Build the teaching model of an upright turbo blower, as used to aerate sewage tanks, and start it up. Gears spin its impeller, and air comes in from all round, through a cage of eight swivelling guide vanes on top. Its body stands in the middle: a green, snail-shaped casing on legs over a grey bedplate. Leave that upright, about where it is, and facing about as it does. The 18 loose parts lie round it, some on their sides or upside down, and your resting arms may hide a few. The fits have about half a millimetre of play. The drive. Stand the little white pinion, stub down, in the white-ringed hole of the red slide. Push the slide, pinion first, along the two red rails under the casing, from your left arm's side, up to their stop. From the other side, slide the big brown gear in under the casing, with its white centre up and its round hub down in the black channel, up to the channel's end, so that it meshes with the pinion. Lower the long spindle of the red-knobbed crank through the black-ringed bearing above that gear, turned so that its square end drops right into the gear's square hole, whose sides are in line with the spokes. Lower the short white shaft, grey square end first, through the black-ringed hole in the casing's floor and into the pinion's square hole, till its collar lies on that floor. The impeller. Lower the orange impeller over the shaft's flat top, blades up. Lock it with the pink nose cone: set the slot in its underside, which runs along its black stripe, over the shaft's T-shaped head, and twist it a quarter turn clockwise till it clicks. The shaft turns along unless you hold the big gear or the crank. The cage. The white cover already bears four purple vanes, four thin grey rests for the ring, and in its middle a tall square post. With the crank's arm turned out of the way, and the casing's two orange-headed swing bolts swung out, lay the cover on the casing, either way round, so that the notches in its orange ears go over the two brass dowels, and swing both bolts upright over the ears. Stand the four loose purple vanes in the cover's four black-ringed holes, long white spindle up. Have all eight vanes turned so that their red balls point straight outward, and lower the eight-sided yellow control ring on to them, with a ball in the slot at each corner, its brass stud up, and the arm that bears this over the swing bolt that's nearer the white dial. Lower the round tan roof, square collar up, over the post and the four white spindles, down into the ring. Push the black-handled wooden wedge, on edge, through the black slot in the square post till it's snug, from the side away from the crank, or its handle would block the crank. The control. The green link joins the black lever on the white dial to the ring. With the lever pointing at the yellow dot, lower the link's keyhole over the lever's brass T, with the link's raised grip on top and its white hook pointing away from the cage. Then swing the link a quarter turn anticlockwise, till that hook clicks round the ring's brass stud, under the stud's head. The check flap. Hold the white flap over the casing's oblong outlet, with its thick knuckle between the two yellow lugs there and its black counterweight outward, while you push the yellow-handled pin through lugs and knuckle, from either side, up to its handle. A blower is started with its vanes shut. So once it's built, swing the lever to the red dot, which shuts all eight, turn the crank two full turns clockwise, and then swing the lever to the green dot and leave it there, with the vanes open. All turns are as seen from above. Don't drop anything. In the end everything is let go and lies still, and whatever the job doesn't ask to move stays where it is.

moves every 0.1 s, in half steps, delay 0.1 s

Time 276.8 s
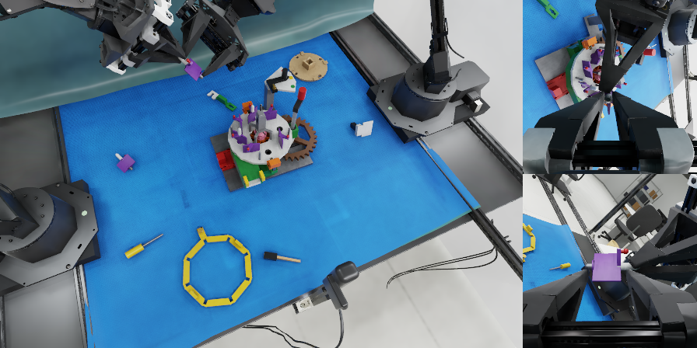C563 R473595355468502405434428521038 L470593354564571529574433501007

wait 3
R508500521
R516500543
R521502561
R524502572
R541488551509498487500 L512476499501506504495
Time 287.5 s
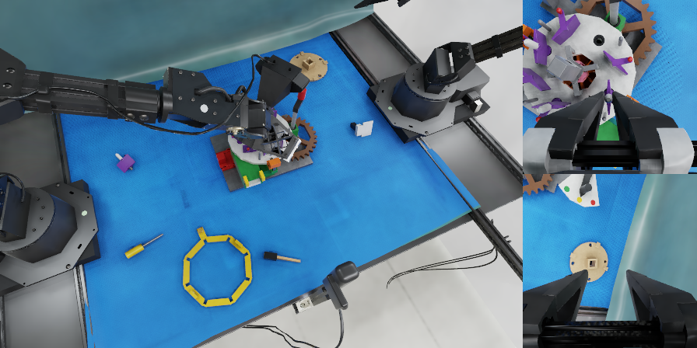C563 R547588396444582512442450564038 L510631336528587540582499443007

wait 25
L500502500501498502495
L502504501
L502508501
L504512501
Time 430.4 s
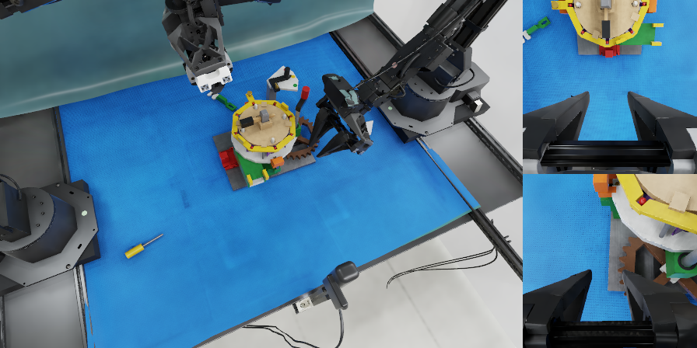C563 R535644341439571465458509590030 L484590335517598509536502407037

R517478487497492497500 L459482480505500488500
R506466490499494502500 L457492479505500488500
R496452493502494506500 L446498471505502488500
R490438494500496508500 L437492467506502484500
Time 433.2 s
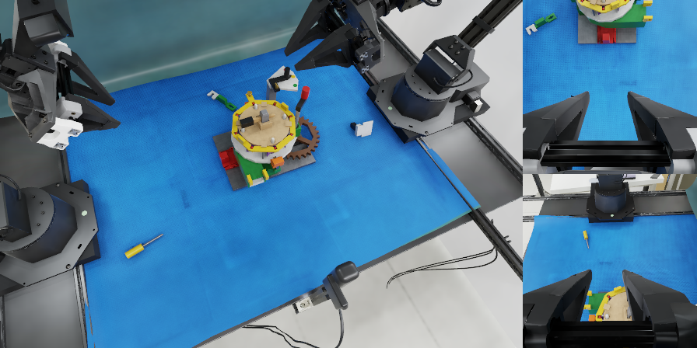C563 R514577343414538465463501593030 L450589318553582524536504407037

R470438510496506507500
R465444516497508503500
R455442518496510501500
R445432527494514500500
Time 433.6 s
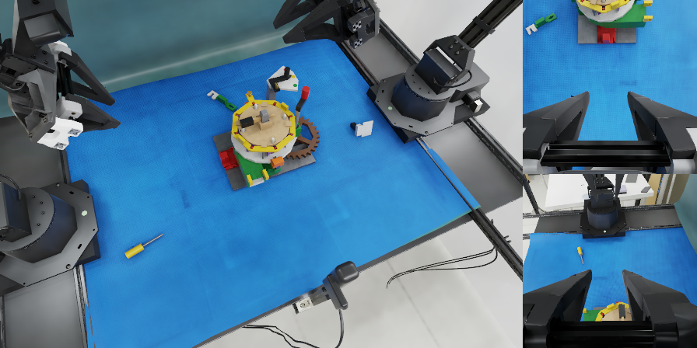C563 R509567345412535468467502594030 L450589318552582524536504407037

R460448519496510501500
R452470521496510493500
R439482527496514486500
R429488536495516481500
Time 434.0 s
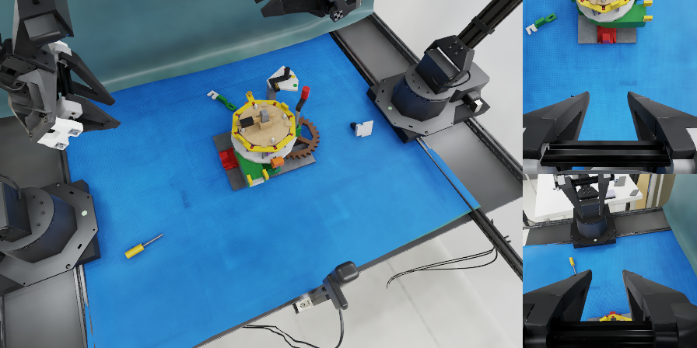C563 R501561349411538474474506596030 L450589318552582524536504407037

R431506537494518479500
R435522536493518475500
R446526529494514477500
R450532530494514477500
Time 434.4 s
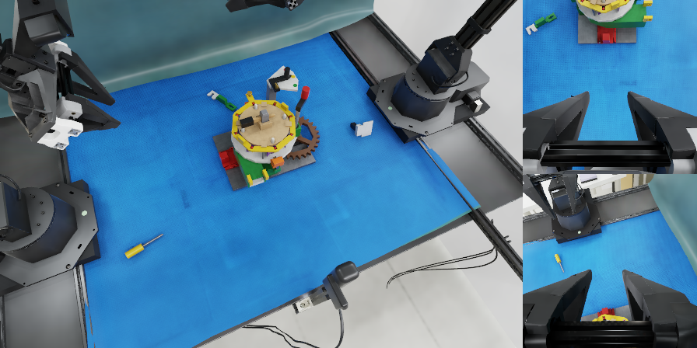C563 R489565356416550482485511598030 L450589318552582524536504407037

R453538532492516477500
R458538530492514477500
R463544531494514477500
R465548532494516477500
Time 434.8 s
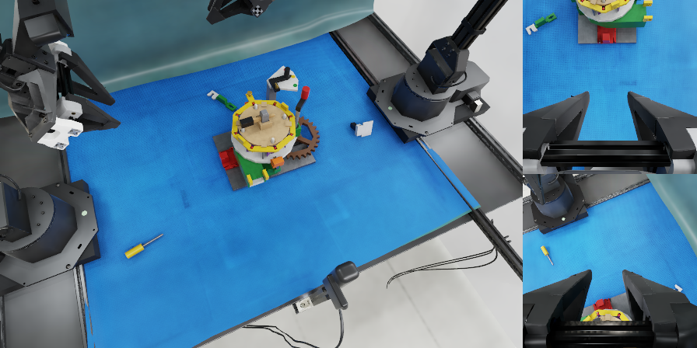C563 R482574361423563486496516599030 L450589318552582524536504407037

R469544529494516479500
R471546531494516477500
R474552532494516477500
R477546531494514479500
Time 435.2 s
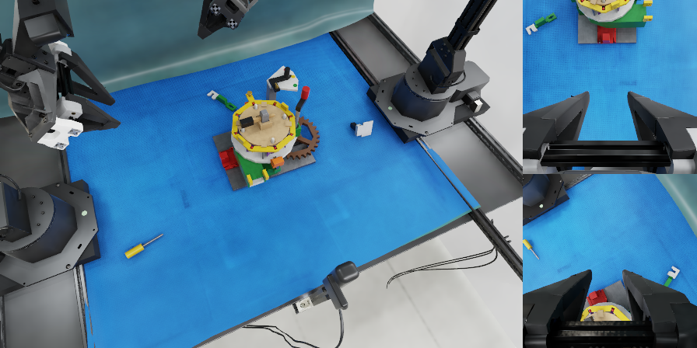C563 R477586366434574491508519598030 L450589318552582524536504407037

R480548532494514479500
R484550531496516476500
R486550531496516478500
R488550532496516478500
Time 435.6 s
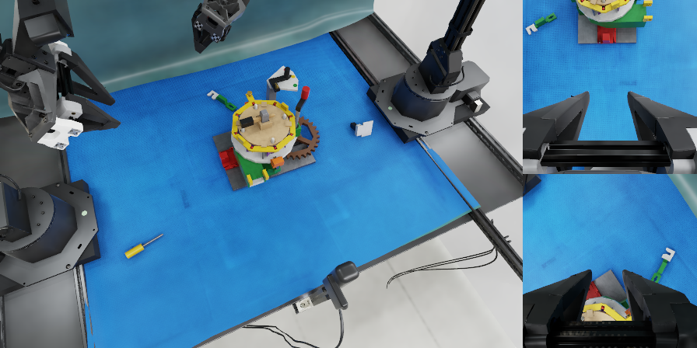C563 R474599371446584494520519596030 L450589318552582524536504407037

R491554534496516478500
R492548531496516478500
R494548531496516478500
R498552532496518478500
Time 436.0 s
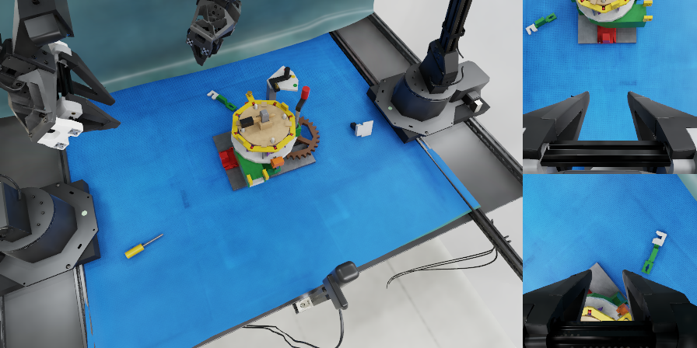C563 R473611377460591497532517593030 L450589318552582524536504407037

R500548531497516480500
R503550532497516480500
R505550532496518478500
R504548530497518480500
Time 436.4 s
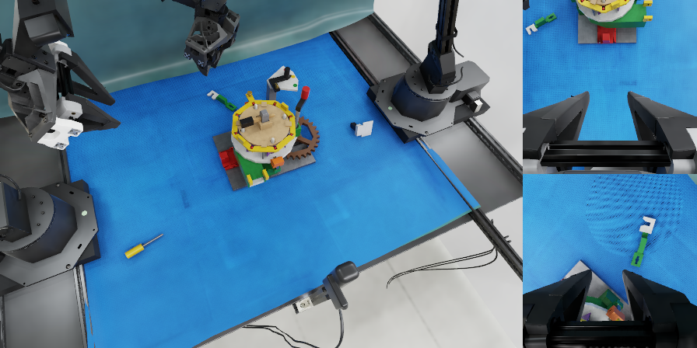C563 R474623382474597498543513589030 L450589318552582524536504407037

R507550531499518480500
R508552529499516480500
R510550528499516480500
R506526521499510488500
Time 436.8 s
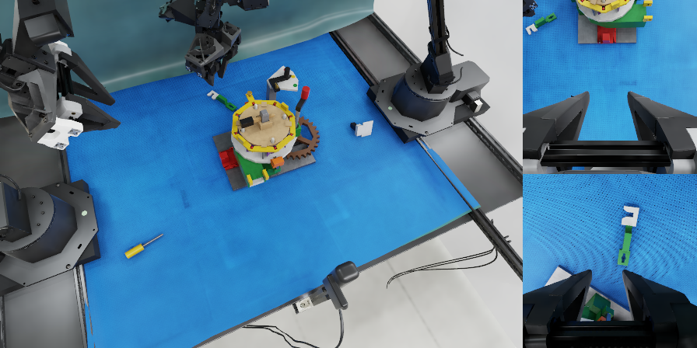C563 R477636387489599499554507584030 L450589318552582524536504407037

R502518514500508494500
R499514511499506498500
R500518508499506498500
R500514508499506498500
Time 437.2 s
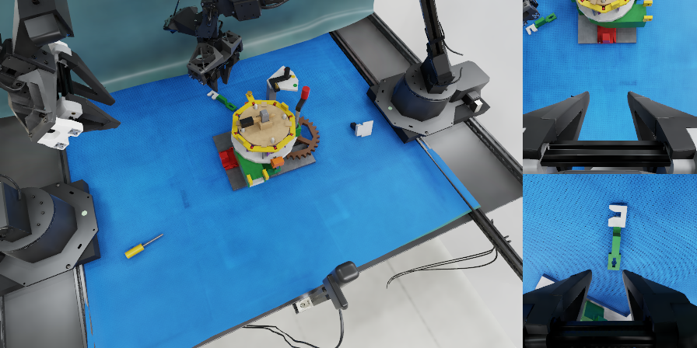C563 R478643389496600498558504582030 L450589318552582524536504407037

R502510508
R502506508501504498500
R502506508
R502504506499502498500
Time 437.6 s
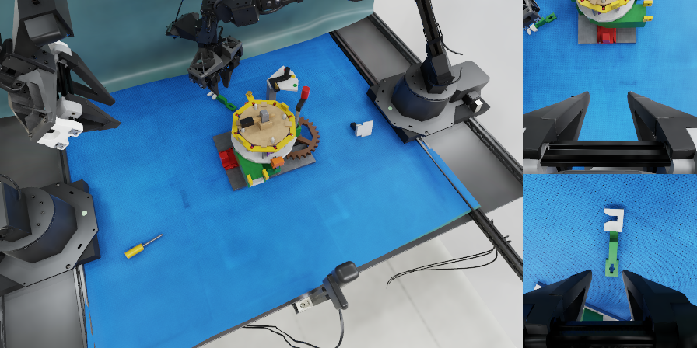C563 R479647390498600498560503580030 L450589318552582524536504407037

R502502508500504500500
R502504508501504498500
R502498506
R501492504
